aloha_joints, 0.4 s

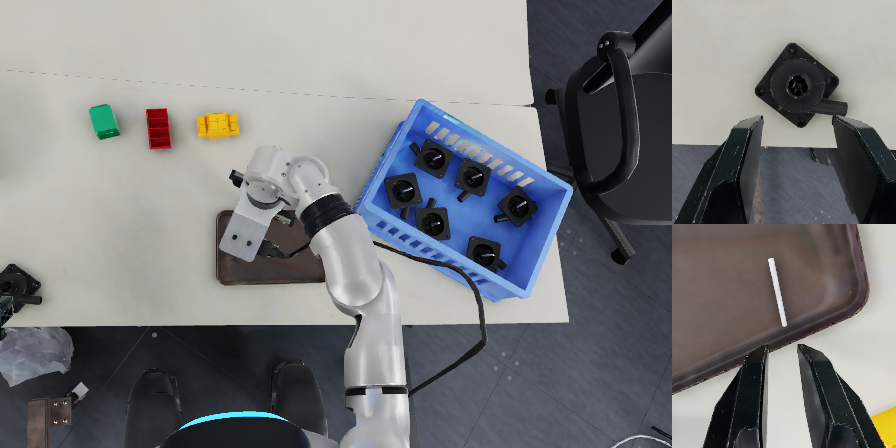R joints -95 -20 88 62 2 -40 70, 330 -40 44, -3 7 -100, 43 90 5, 16. L joints 14 79 31 -15 -91 72 14, 210 309 69, 42 -2 -91, -2 -100 1, 39. Camera 141 3 860, 20 -19 -96, -6 -98 18
[0.238, 1.371, 0.548, -0.256, -1.586, 1.261, 0.236, 0.48, -1.667, -0.341, 1.530, 1.090, 0.039, -0.706, 1.225, 0.19]

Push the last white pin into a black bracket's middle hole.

[0.238, 1.371, 0.548, -0.256, -1.586, 1.261, 0.236, 0.49, -1.662, -0.337, 1.532, 1.100, 0.043, -0.711, 1.226, 0.18]
